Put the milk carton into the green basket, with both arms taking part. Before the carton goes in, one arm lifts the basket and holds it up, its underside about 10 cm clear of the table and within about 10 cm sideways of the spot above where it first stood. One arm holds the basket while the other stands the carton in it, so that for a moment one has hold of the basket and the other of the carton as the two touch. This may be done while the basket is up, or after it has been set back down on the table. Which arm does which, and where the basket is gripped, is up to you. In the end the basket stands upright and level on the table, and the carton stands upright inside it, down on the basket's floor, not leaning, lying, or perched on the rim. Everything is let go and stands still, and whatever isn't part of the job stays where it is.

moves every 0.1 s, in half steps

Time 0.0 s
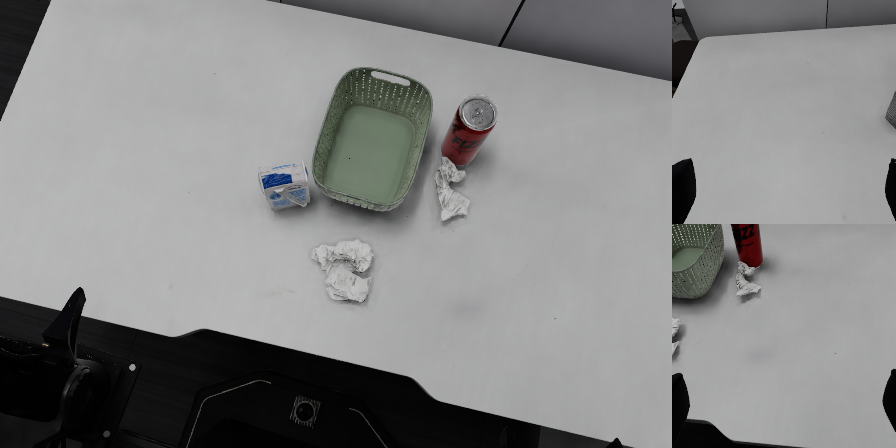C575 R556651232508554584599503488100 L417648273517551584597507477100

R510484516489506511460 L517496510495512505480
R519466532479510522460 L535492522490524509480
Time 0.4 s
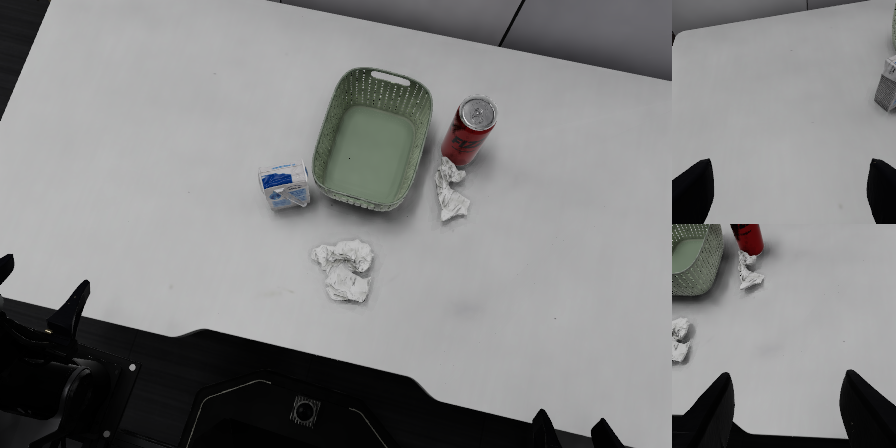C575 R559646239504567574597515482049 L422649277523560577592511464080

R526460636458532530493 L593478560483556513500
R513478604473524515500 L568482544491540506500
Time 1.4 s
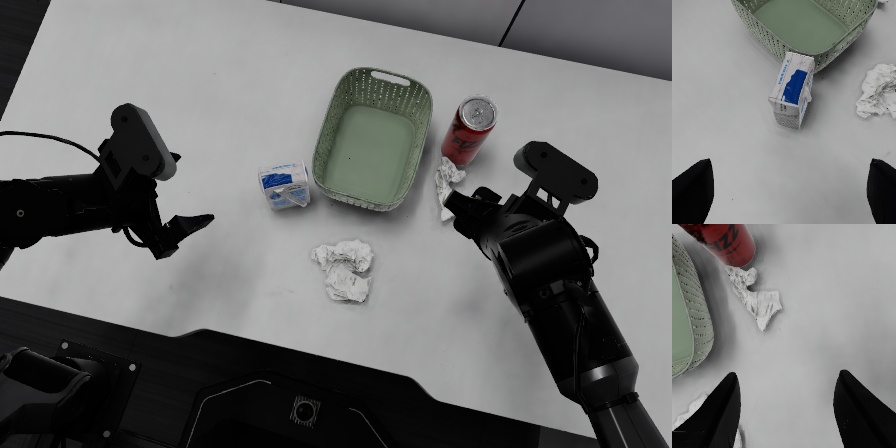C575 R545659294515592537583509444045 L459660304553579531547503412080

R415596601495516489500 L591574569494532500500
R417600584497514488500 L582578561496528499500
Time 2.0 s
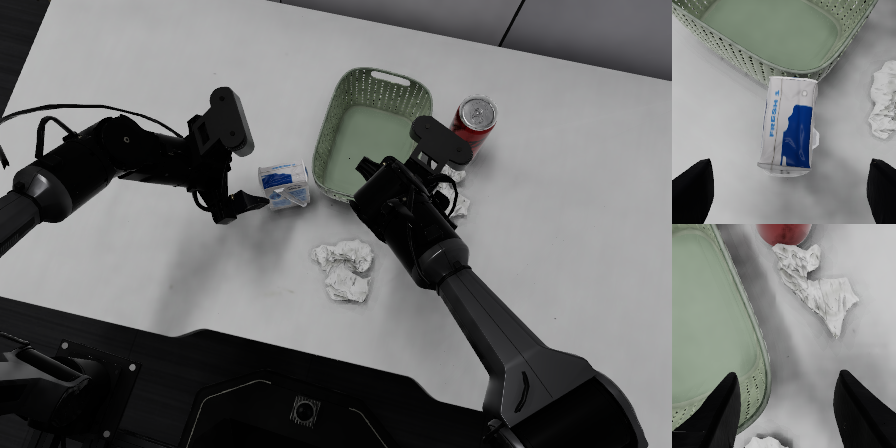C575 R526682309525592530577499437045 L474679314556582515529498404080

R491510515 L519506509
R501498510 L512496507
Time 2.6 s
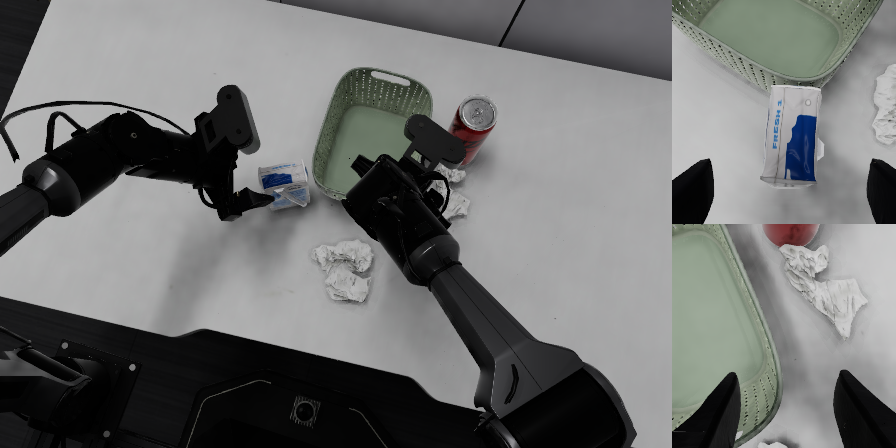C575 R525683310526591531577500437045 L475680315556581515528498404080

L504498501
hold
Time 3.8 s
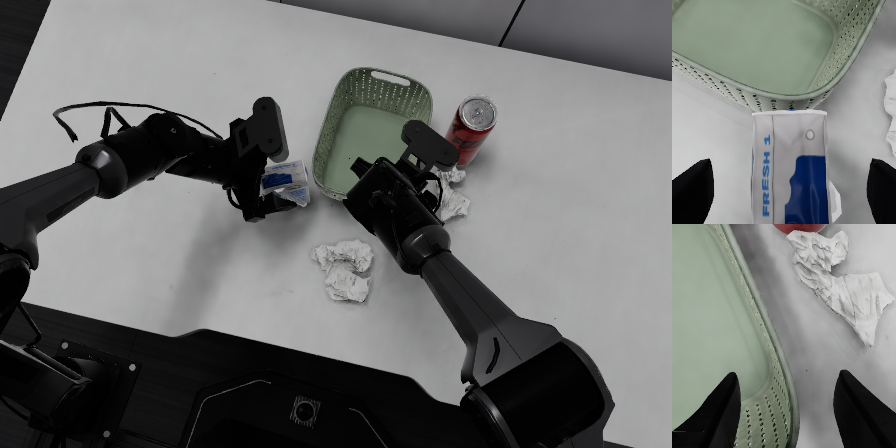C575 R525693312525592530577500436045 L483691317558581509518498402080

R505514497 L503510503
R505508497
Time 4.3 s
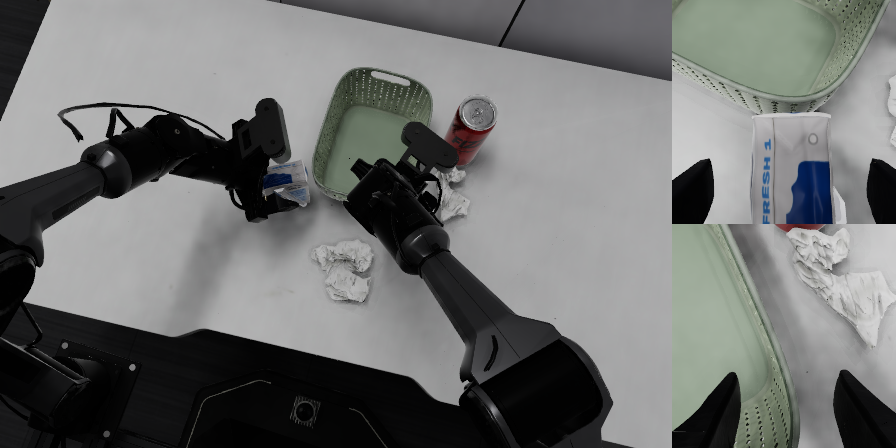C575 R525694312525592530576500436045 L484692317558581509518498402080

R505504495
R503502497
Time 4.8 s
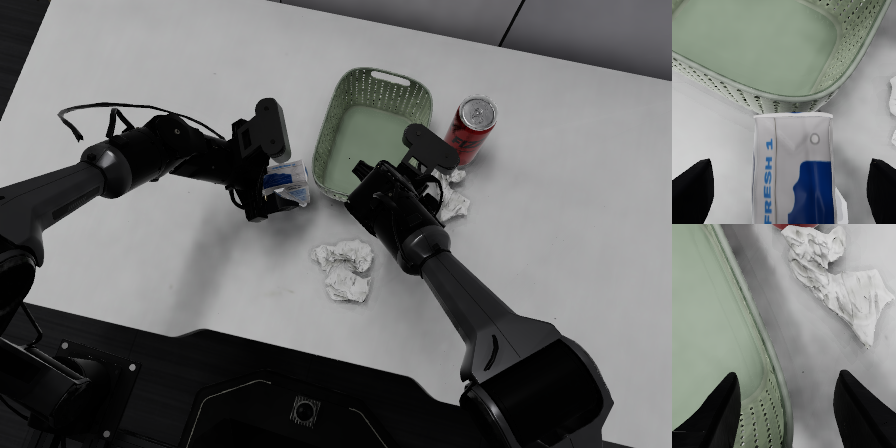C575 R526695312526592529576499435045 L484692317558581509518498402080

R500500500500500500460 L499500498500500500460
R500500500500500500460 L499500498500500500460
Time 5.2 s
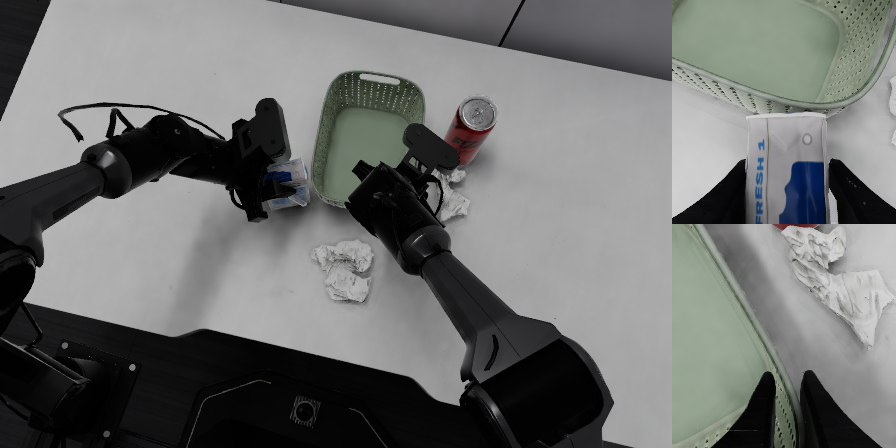C575 R526695312525592529576500435009 L484692317558581509518498402039

R500500500500500500492 L500500500500500500462
R500500500500500500492 L500500500500500500465
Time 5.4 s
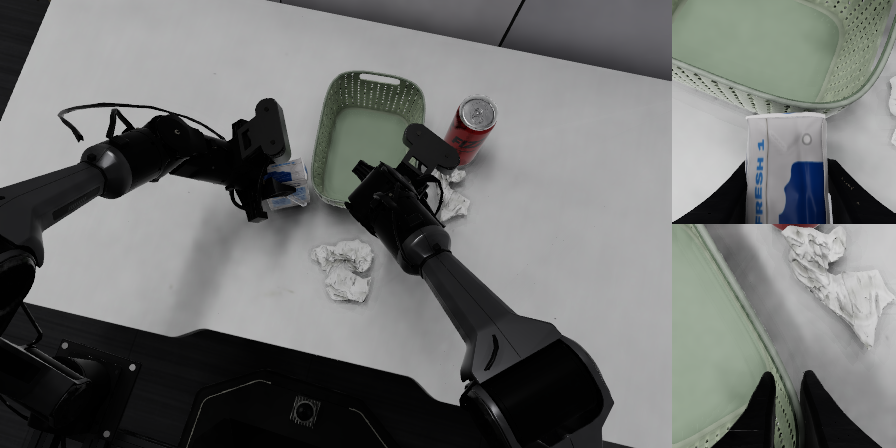C575 R526695312525592529576500435009 L484692317558581509518498402034

R500500500500500500492 L500500500500500500466
L500500500500500500467
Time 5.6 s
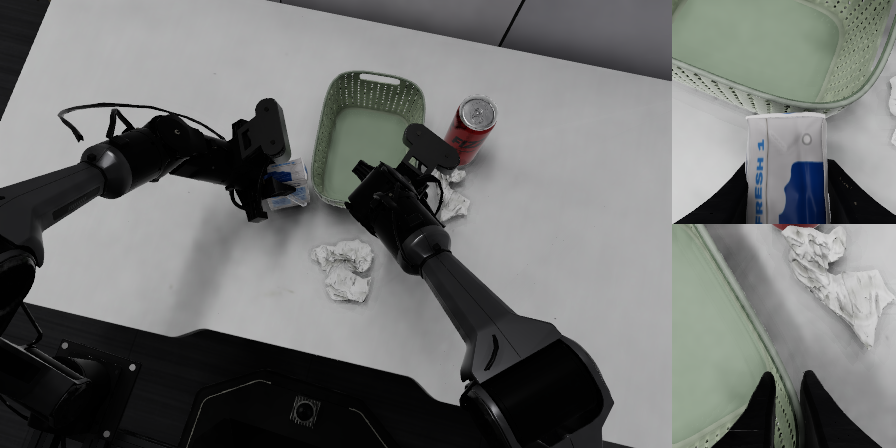C575 R526695312525592529576500435009 L484692317558581509518498402032

L500500500500500500468
hold
R501474502500498500492 L498482501
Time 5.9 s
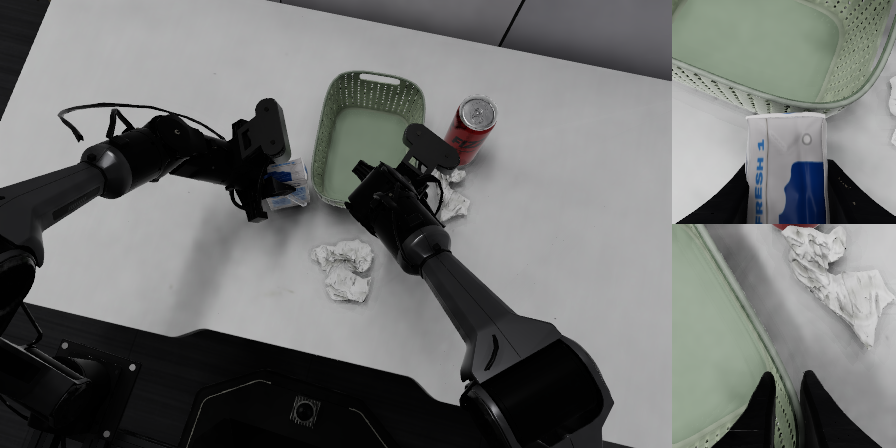C575 R526695312525592529576500435008 L484692317558581509518498402032

R502448501498496501492 L498464499
R512426513501480502492 L496442499
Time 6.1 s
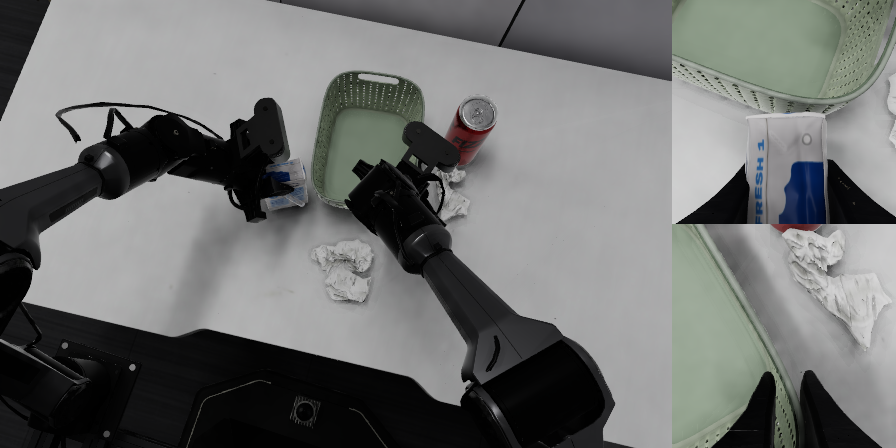C575 R526692312525592529578498438008 L483691317557582509519498402031

R520410522501468504492 L498426499
R524406529503458503492 L499414504
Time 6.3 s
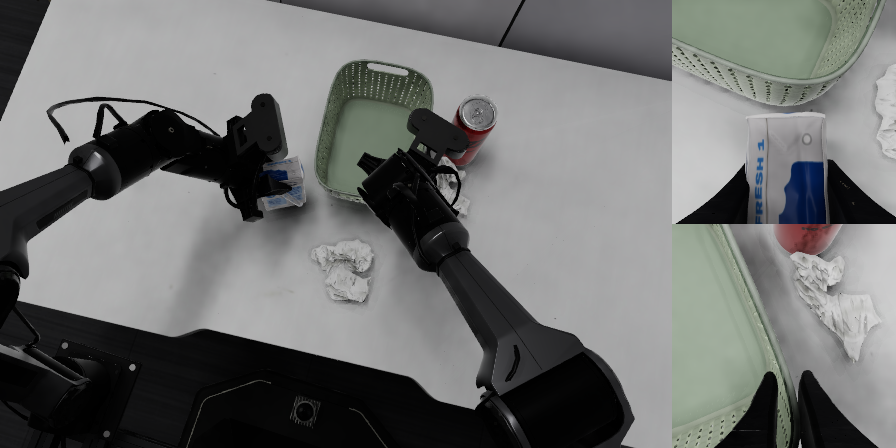C575 R528686314522593531584498445005 L483686316557582508518497402031

R527408530503454503494 L497412505
R525412531503452503500 L495416505
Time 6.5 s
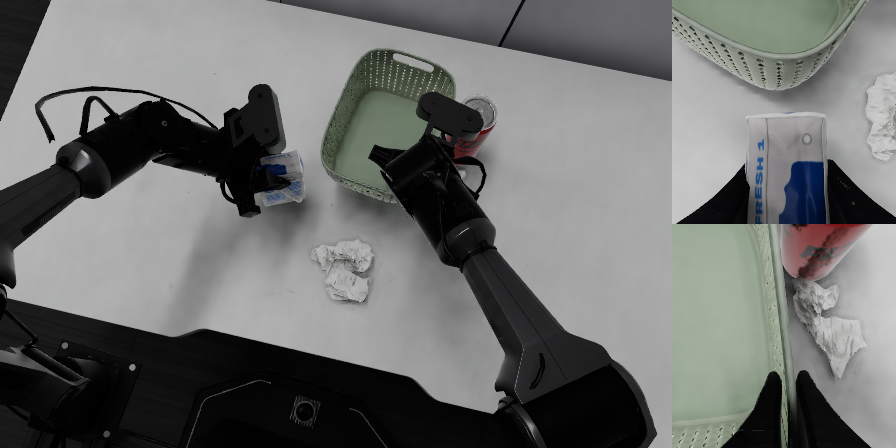C575 R530681315519593532588498453003 L483682316557582508517497402031

R522416527503454503500 L495420505
R516428523503462503500 L496432507
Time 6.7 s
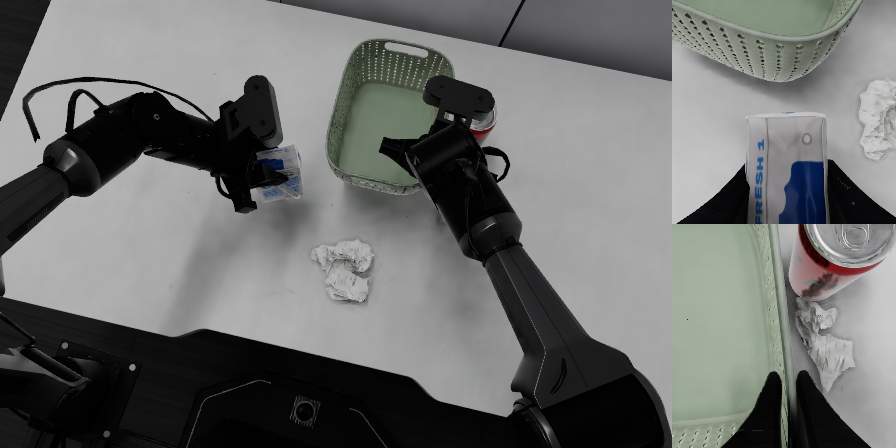C575 R533675318513593535595499468003 L482676316557582508517497402031

R511438518503470503498 L496440507
R503456510503482503498 L496458509
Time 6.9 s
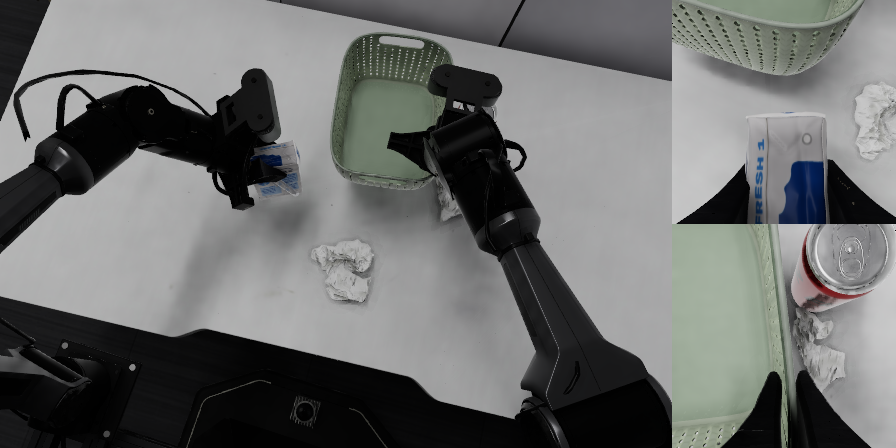C575 R535671320510593535597499476003 L482673315557582507517497402031

R497468505503490503498 L498470509
R494476502503496503498 L500476508
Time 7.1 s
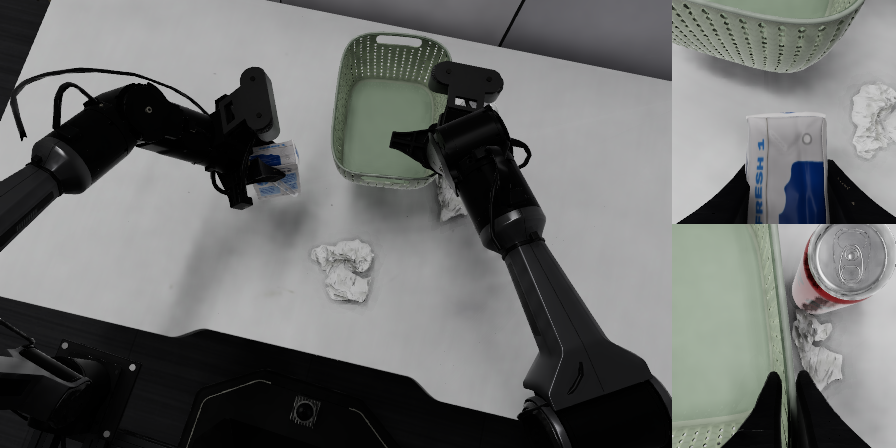C575 R535671320509593535598499478003 L482672315557582507517496402031

R495478503 L501478510
R495478503505500505498 L501478510
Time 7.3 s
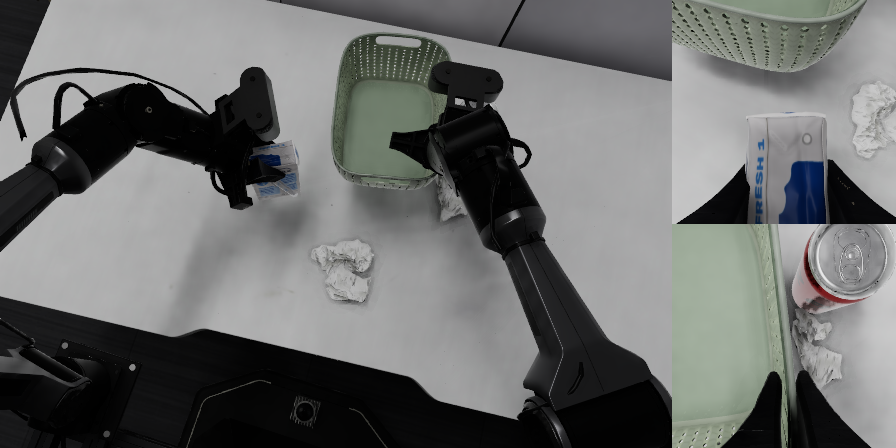C575 R535670320509593535598499479003 L482672315557582507517496402031

R495478503505500505498 L501476510
R495482503 L500480508
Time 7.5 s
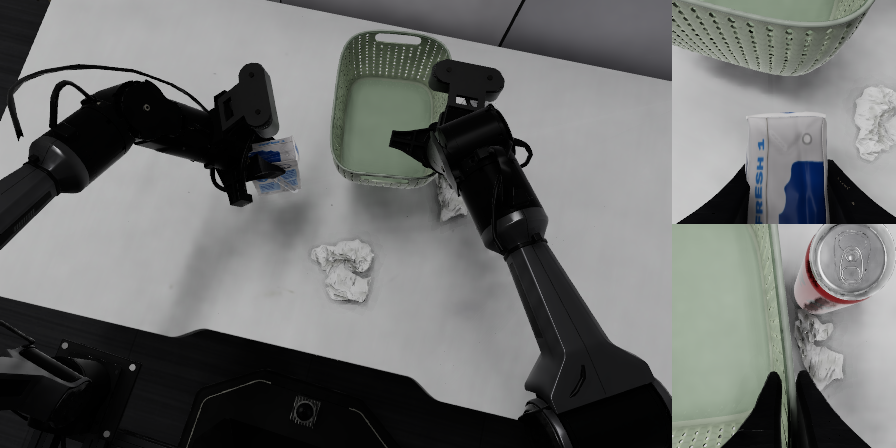C575 R534670320508593535598499478003 L482671316557581508517497402031

R497486503 L500488506
R499492502 L501496502
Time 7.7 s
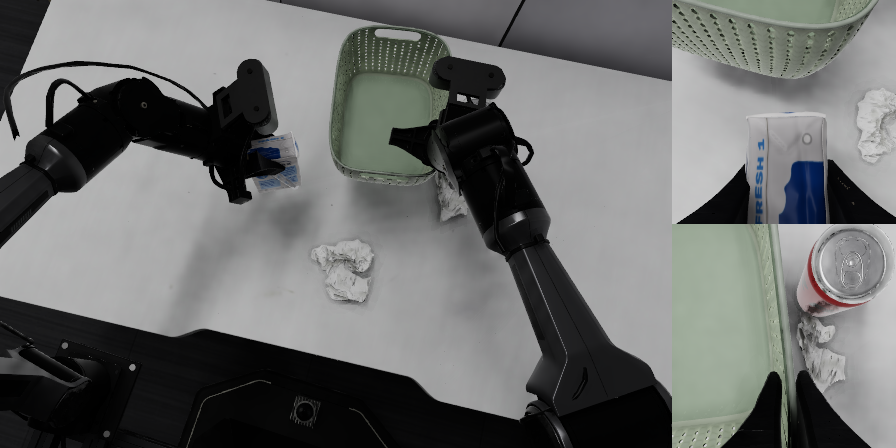C575 R534668320507593537598501478003 L482669317558581509518498402031

hold
hold
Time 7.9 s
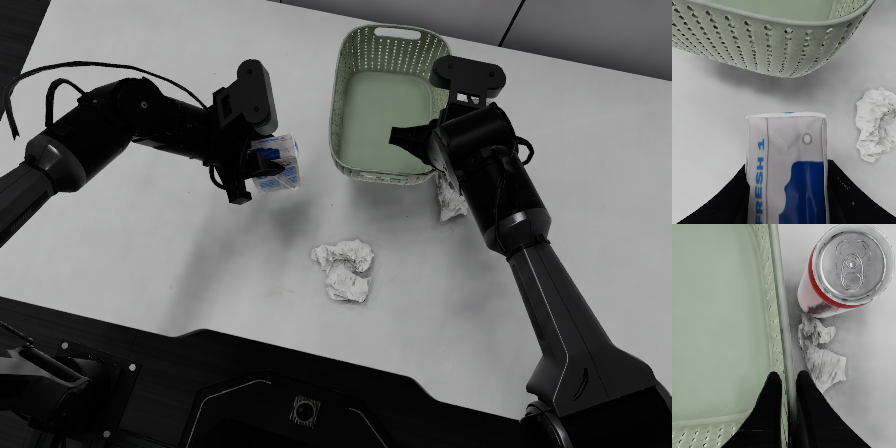C575 R534668320507593537598501479003 L482669316558581508517498402031

hold
hold
L500488500
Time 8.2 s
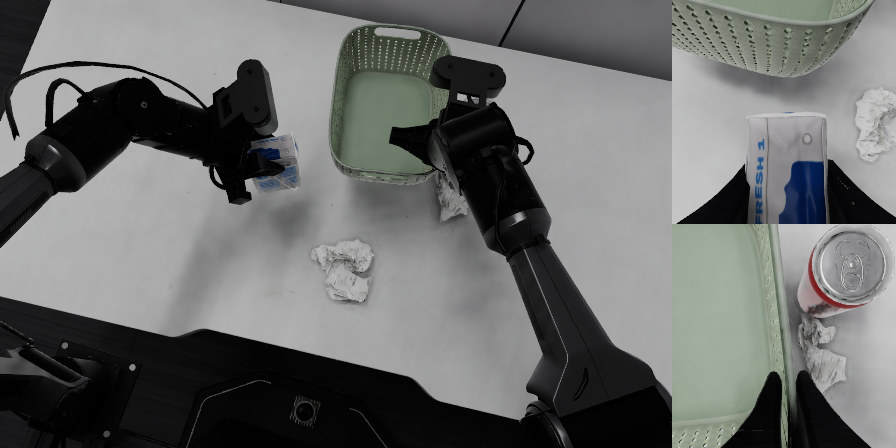C575 R534668320507593537598501479003 L482669316558581508517498402031

L500478500
R494532502500486500498 L500470500
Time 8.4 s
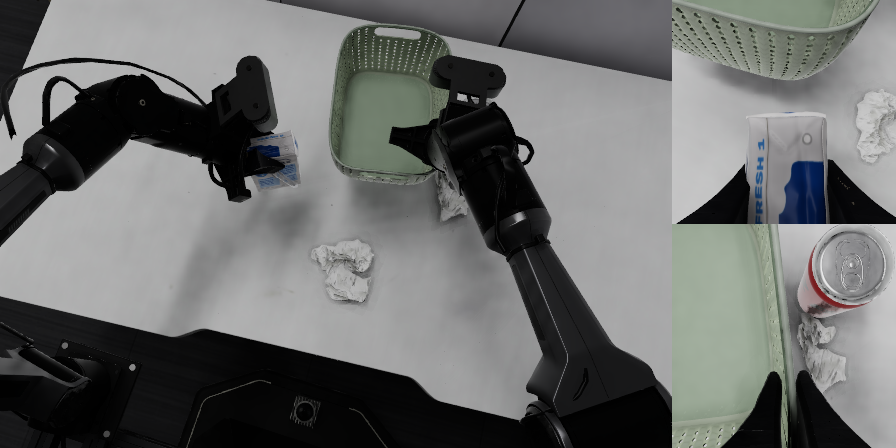C575 R534668320507593537598501479003 L482667317558581509518498402031

R486564504498472501498 L500466500
R481592505500462500498 L499468498
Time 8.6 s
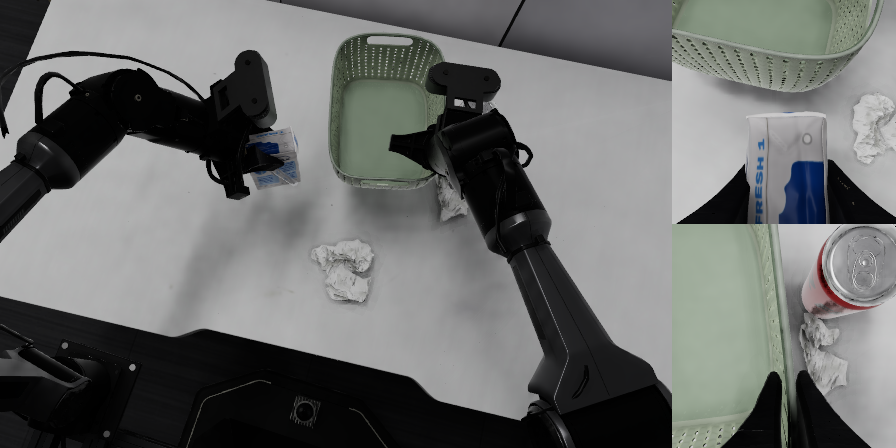C575 R534671320505593537599501484003 L482665317558581508517498402031

R475608509500458500498 L499468498
R476612511500470500498 L510466508
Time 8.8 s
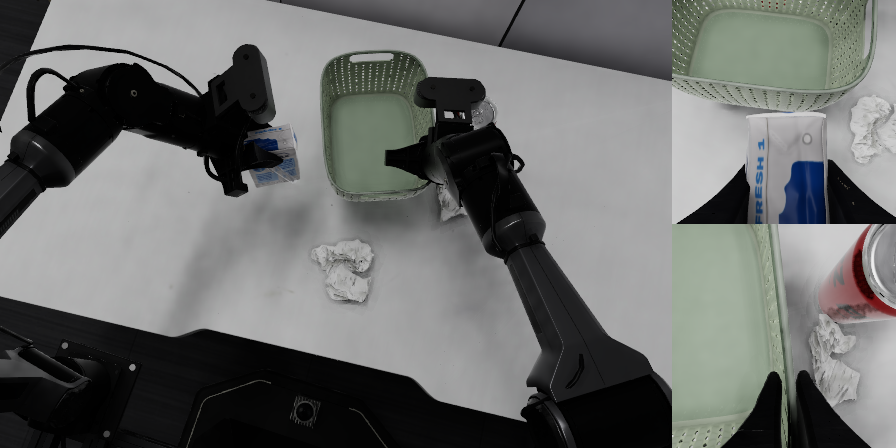C575 R532680320500593537600501498003 L482662317558581508517498402031

R478608510500482500498 L519462516500502500490
R485586506500494500498 L545478538500504500490
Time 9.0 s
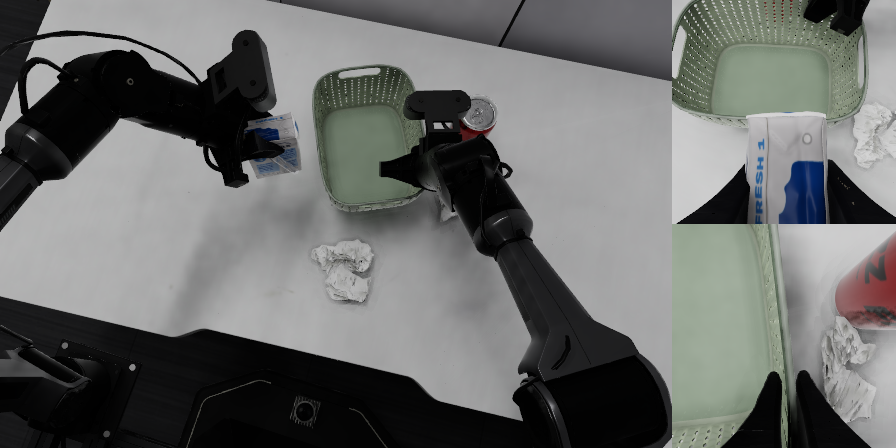C575 R530688321498593537600501503003 L483657319558581510517499402031

R490566503 L568500554498508501490
R494540502 L585516564496510501490
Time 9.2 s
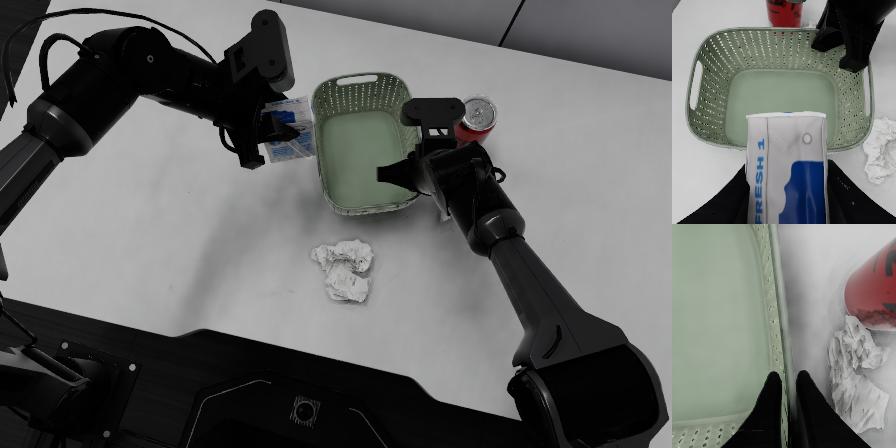C575 R530692321498593537600501503003 L489657325559581508515499401031

R496524501 L588520566497510503490
R496516501 L588518566497510503490
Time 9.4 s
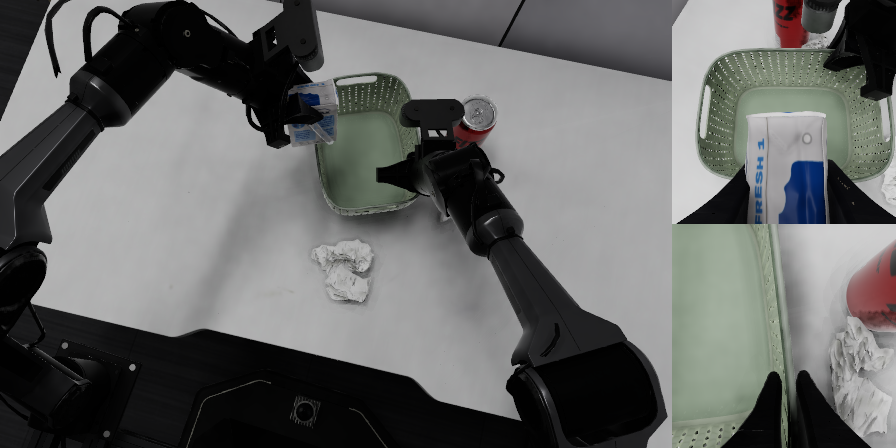C575 R530693321498593537600501503003 L495658329558581507513498401031

R498516499 L587516564498510501490
R498516499 L570544545498508501490
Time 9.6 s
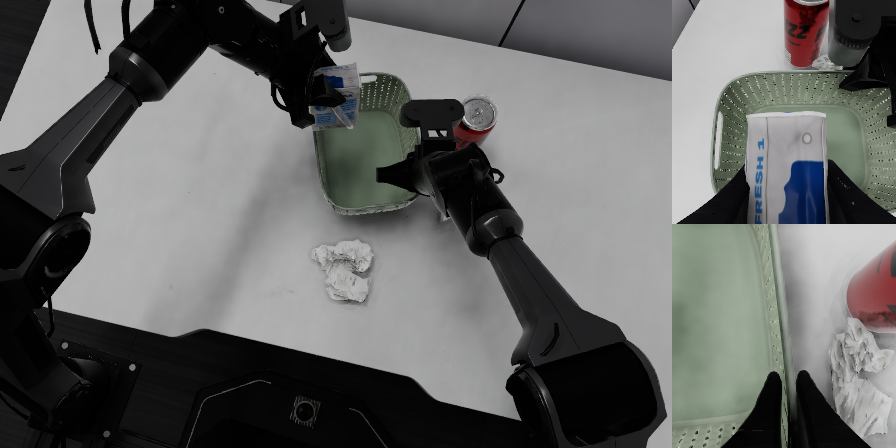C575 R530693321498593537600501503003 L503660337558581505510498401031

R498514499 L553572527
R498510499 L533594508
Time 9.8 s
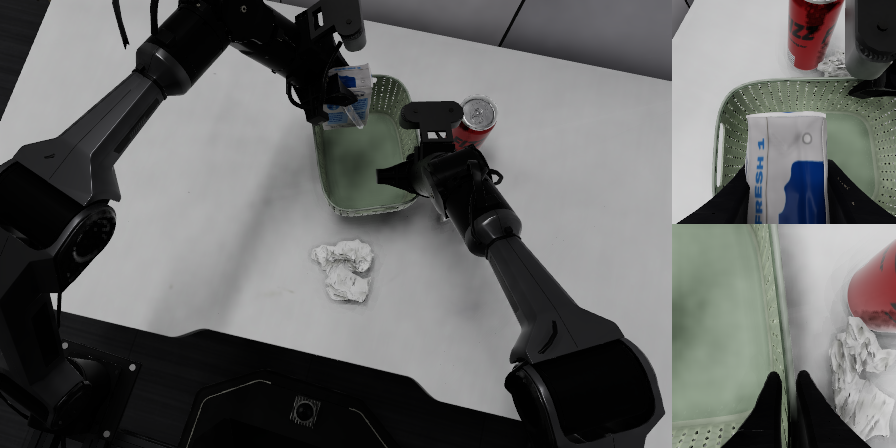C575 R530694321498593537600501503003 L506666338557582503509497400031

R500504500 L523602502
L519602495
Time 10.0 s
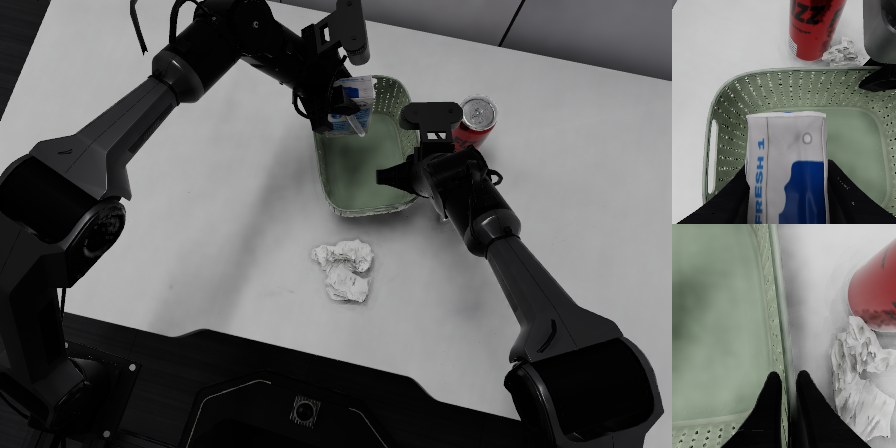C575 R530695321498593537600501503003 L507674339557582503509497400031

L520600490
L520586489
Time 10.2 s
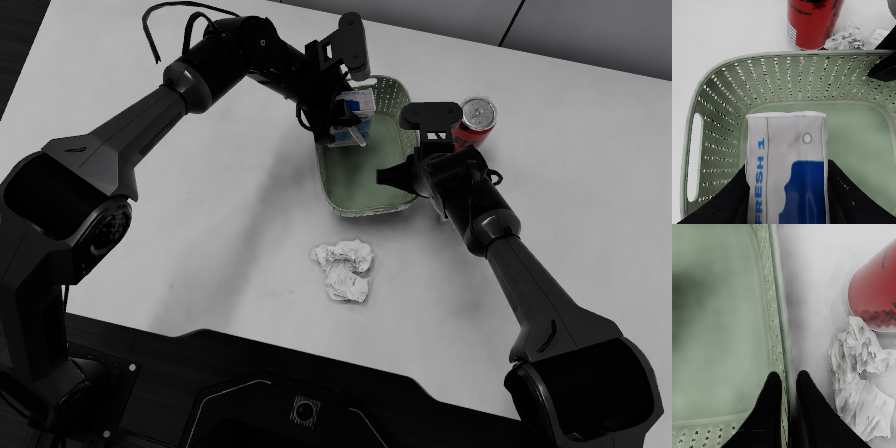C575 R530695321498593537600501503003 L508682338557582503509497400031

L518572489
L514554490
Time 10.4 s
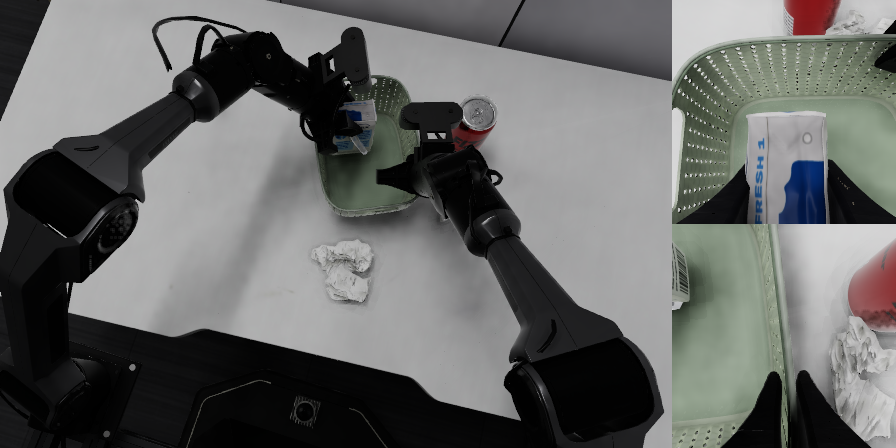C575 R530695321498593537600501503003 L509687337557582503509497400031

L511542493
L507538494
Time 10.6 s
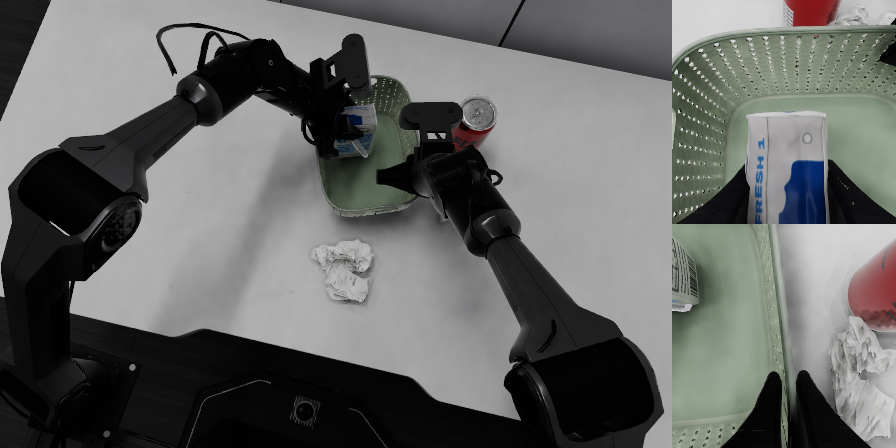C575 R530695321498593537600501503003 L509690337557582503508498400031

L507540494
L507530494
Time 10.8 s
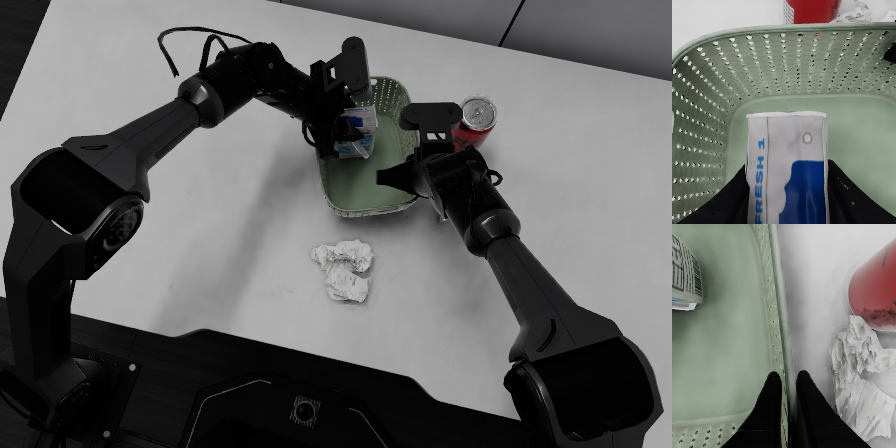C575 R530695321498593537600501503003 L509691337558581503508498400031

L505526495
L502520491
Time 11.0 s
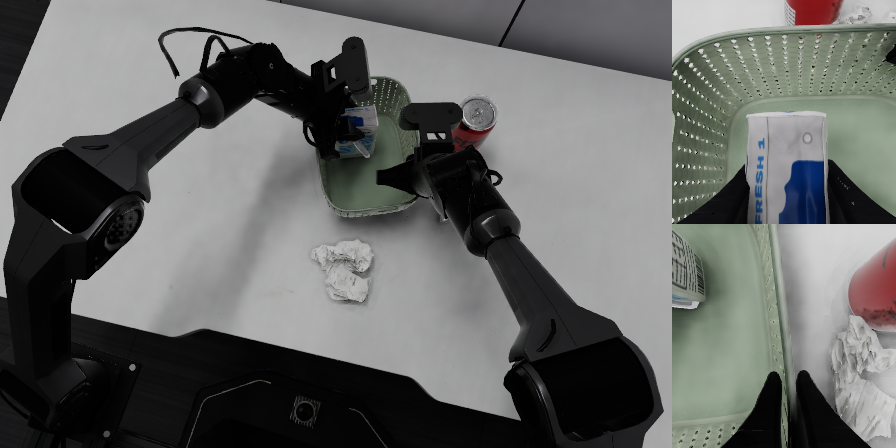C575 R530695321498593537600501503003 L510691338559581504508499400031

L502516491
L502512491
L502508491
R500498500500500500534 L502508491498500501530
R498498501500500500534 L502510491498500501530
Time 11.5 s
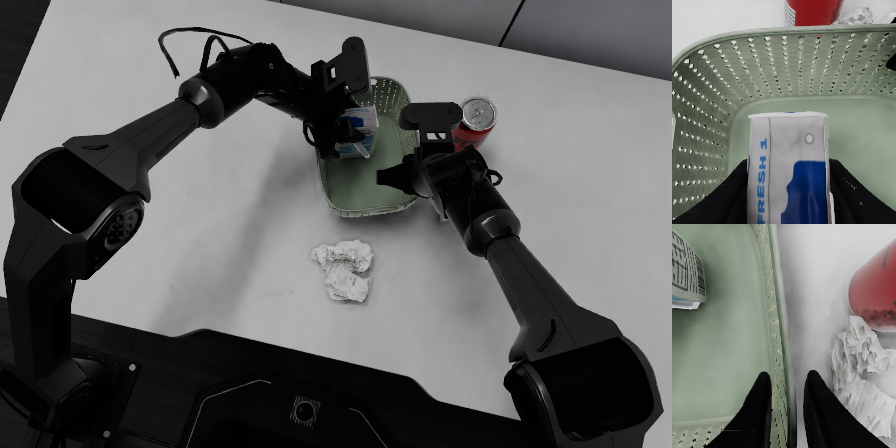C575 R530695321498593537600501503022 L510691338559581504508499400046

R500498500500500500523 L502510491498502501523
L502512491
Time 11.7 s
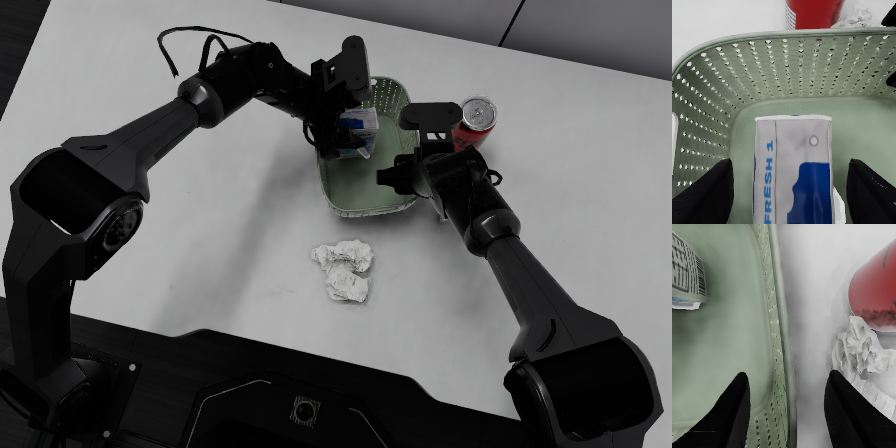C575 R530695321498593537600501503035 L510690338559581504508499400059

L502514491
L502514491
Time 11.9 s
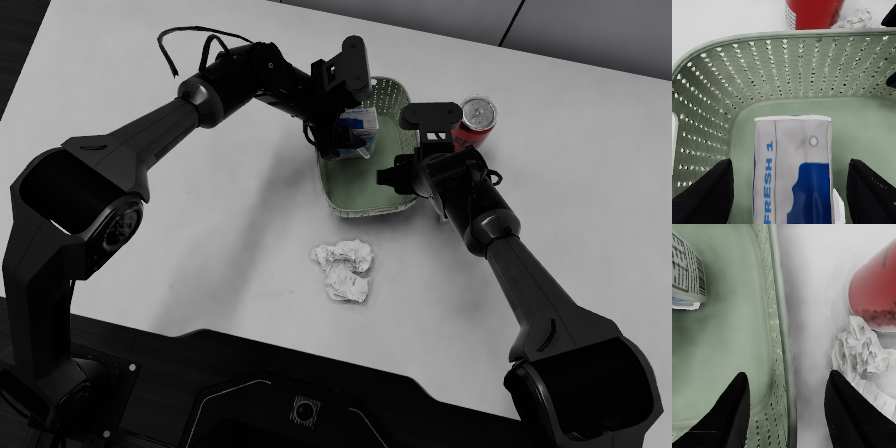C575 R530695321498593537600501503035 L510690338559581504509499400059

L502514491
L500514492
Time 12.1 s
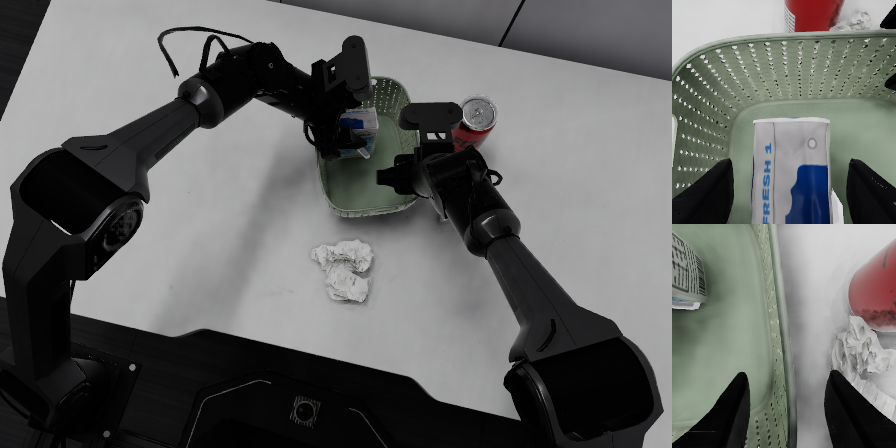C575 R530695321498593537600501503035 L510690337559581504508499400059

L500512492
L498512494
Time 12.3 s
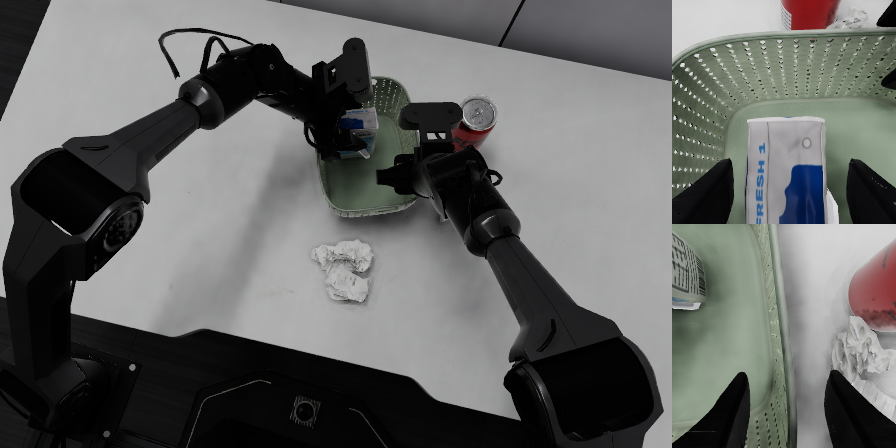C575 R530695321498593537600501503035 L510691337559581503508498400059

L499508498
L500506500
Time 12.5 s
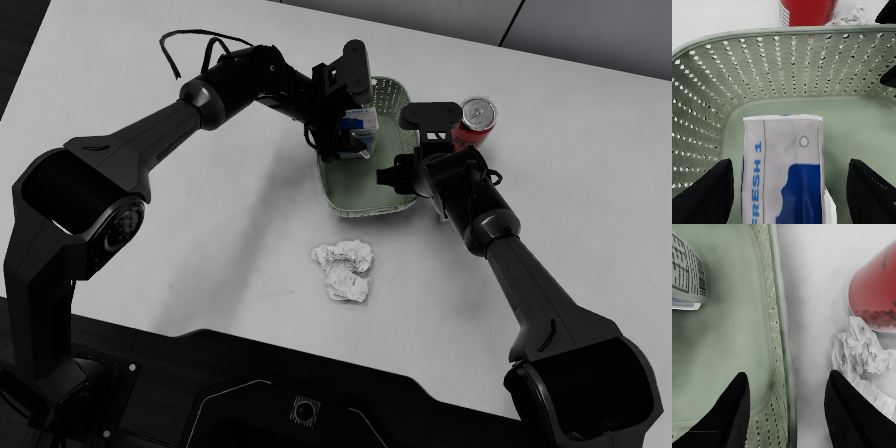C575 R530695321498593537600501503035 L510692337559581503508498400059

hold
hold
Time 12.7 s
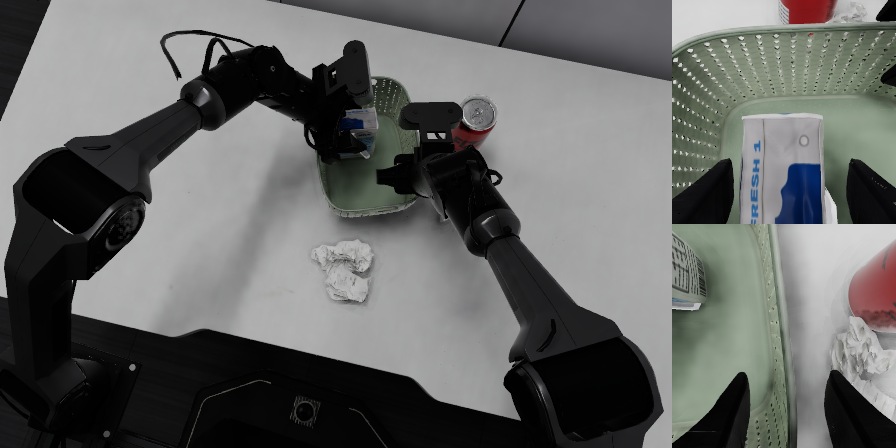C575 R530695321498593537600501503035 L510692337559581503508498400059

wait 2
R499472498 L494474500
R499442498 L489446499
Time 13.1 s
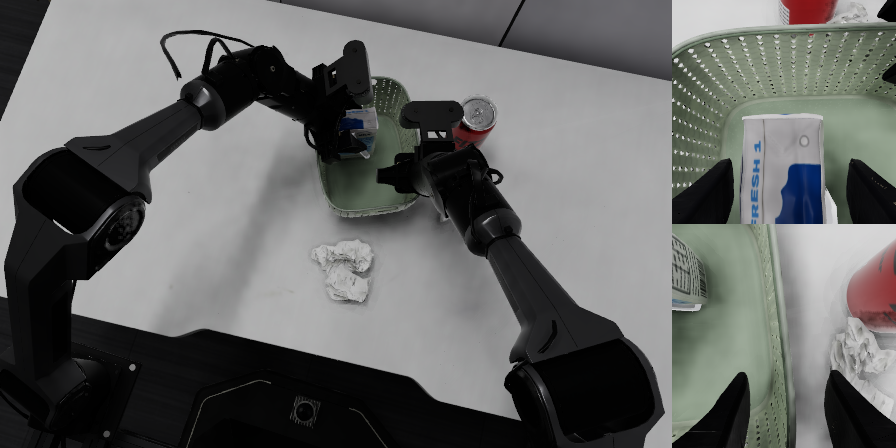C575 R530693321498593537600501503035 L510691336559581503508497400059

R499414490 L477418498
R499402480 L465396499
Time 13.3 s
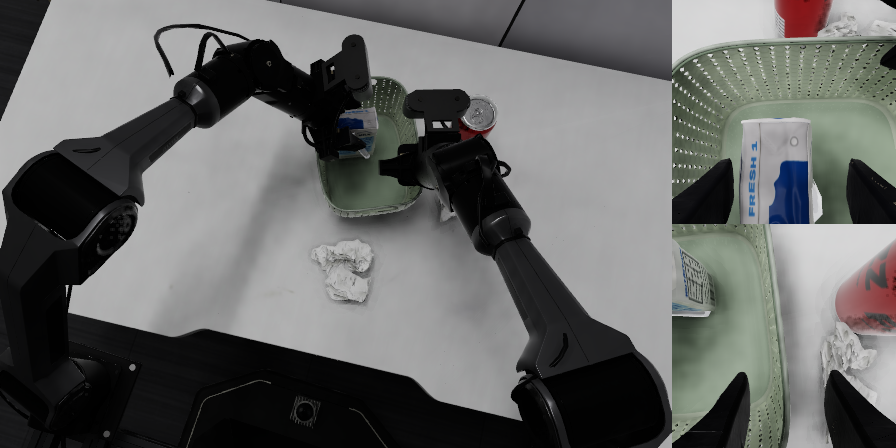C575 R531685321499592538600501502035 L509686335559581502508497400059

R498400463 L451390501
R502400454 L438392502
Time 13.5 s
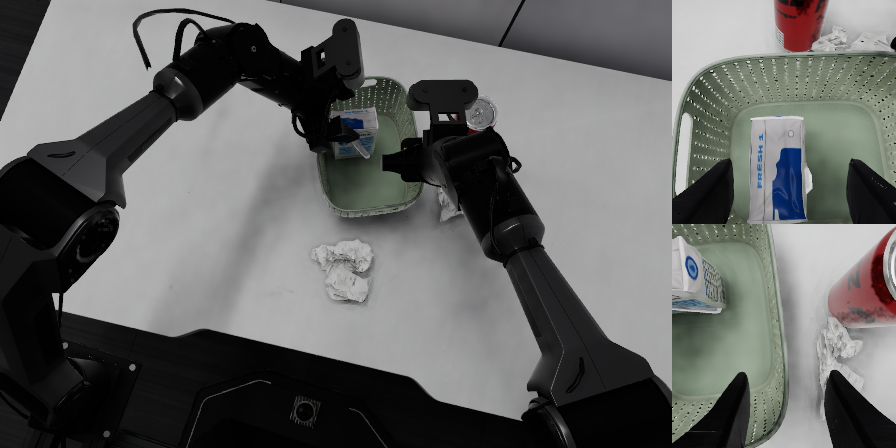C575 R531675319498592539600501502035 L506677335559581502507497400059

R503420456 L443412503
R500438463 L453430502
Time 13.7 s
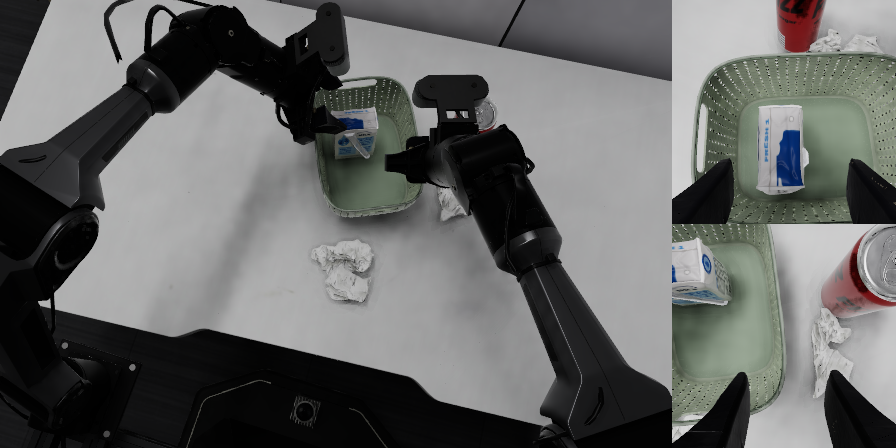C575 R531668316498592539600501502035 L501670335559581502507497400059

R500468475 L469456502
R498490486 L482474503
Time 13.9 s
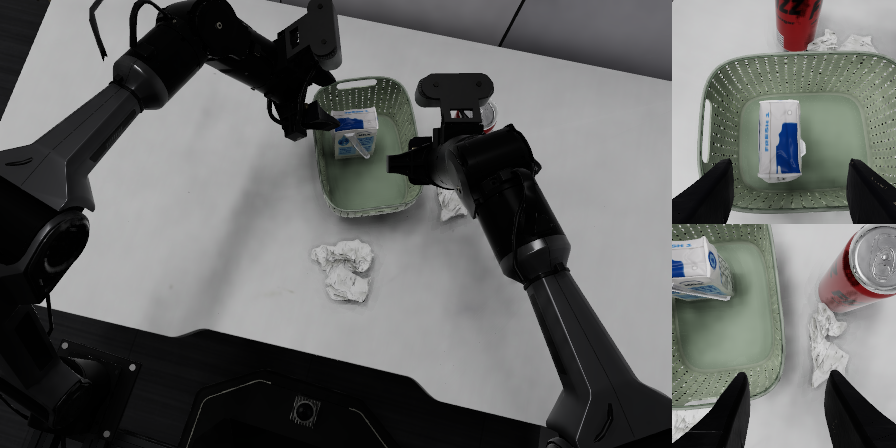C575 R531665314498592539600501502035 L500668335559581502507497400059

R498502492 L489482505
R497504495 L489484505
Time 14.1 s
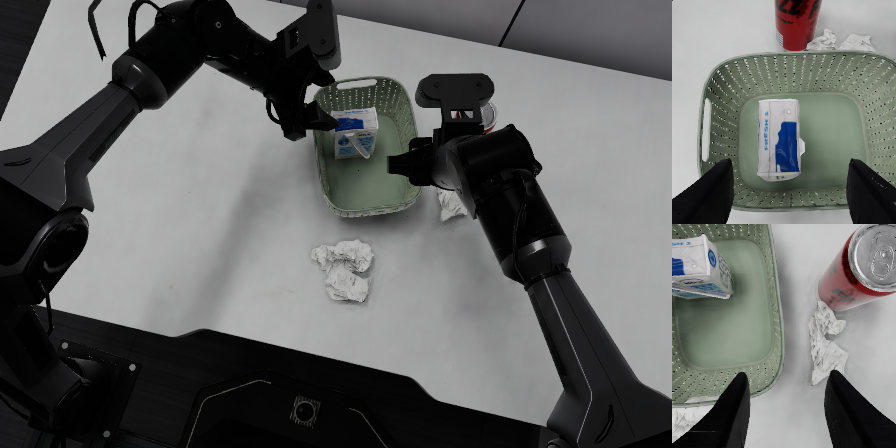C575 R531665314499592538600501502035 L500668335559581501507497400059

R497504497 L491484505
R497504497 L491488505
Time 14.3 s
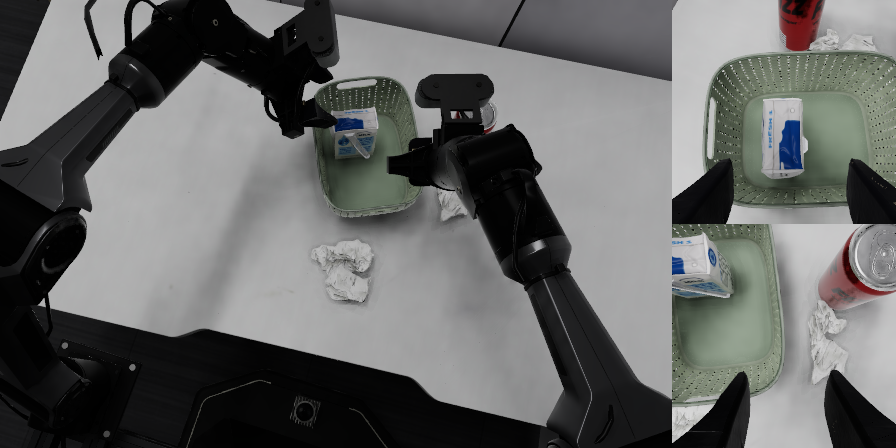C575 R531665314498592538600501502035 L499667335559581502508498400059

R497502497 L497492503
R498502499 L499496502
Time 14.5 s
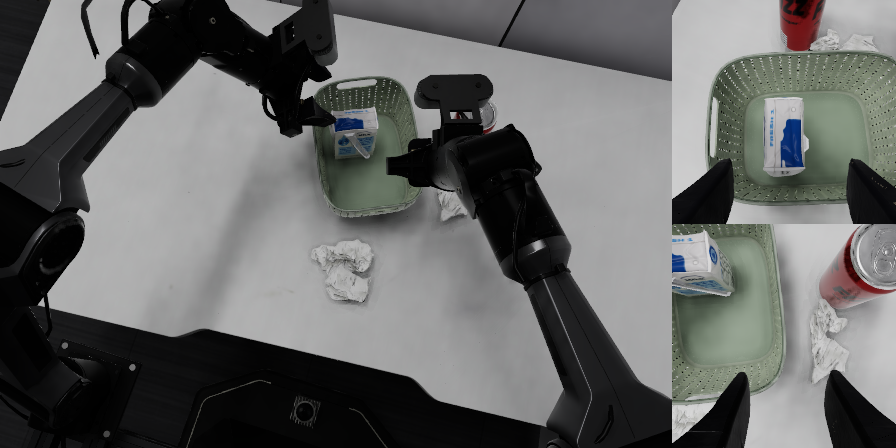C575 R531665314498593538600501503035 L498666335559581503508498400059

hold
hold
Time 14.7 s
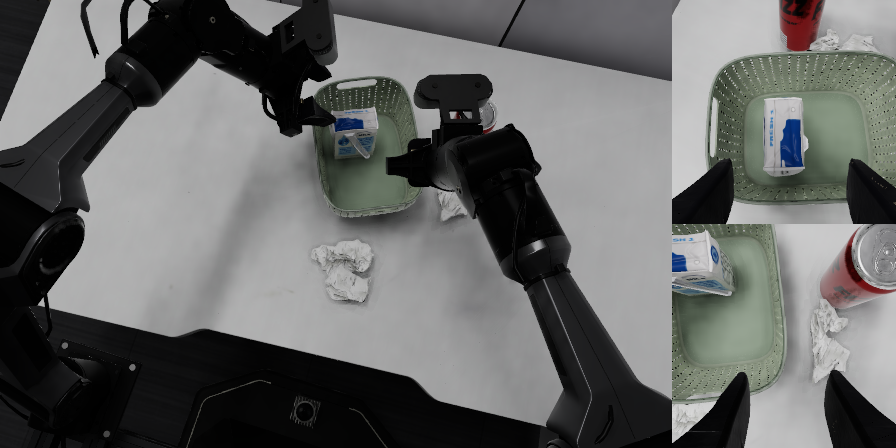C575 R531665314498593538600501503035 L498666335559581502507498400059

hold
hold
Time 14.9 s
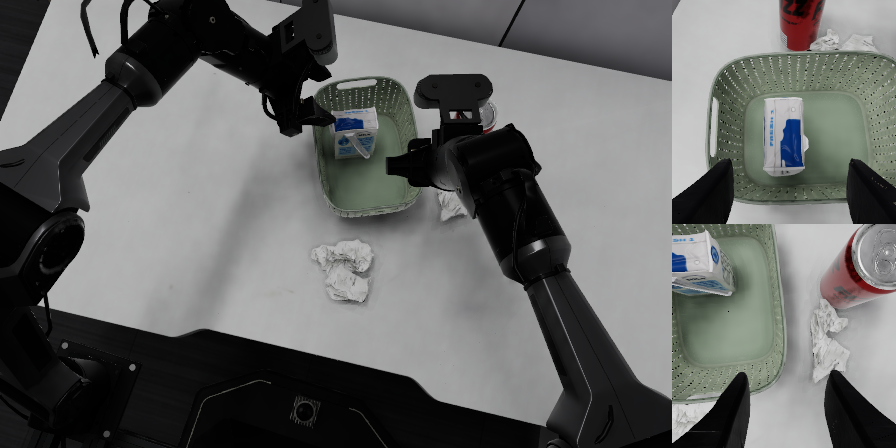C575 R531665314498593538600501503035 L498666335559581503507498400059

hold
hold
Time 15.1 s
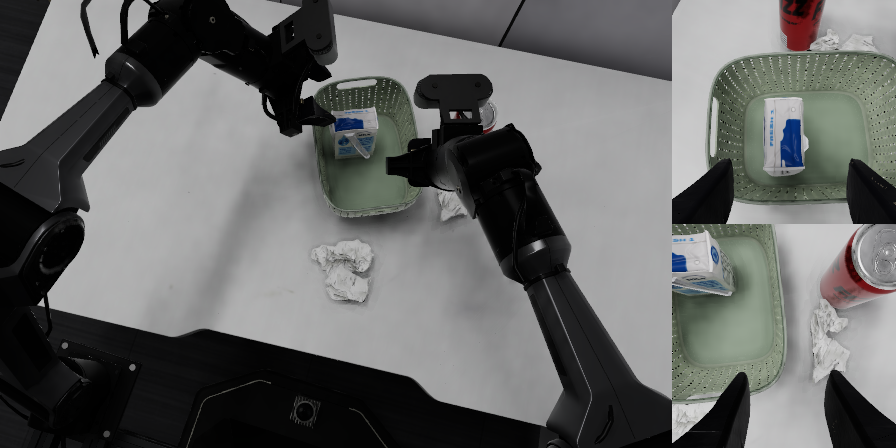C575 R531665314498593538600501503035 L498666335559581503507498400059

hold
hold
